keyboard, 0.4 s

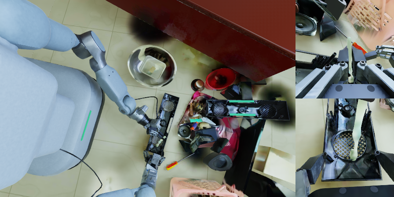R 48 952 -118, 21 71 67, 95 1 -31, 86. L 94 898 -66, 71 30 -63, -42 -53 -73, 6. Camera 1002, 0 98 19, 100 0 0

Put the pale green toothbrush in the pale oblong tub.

R> x16 L> d14 f6 w46 x6
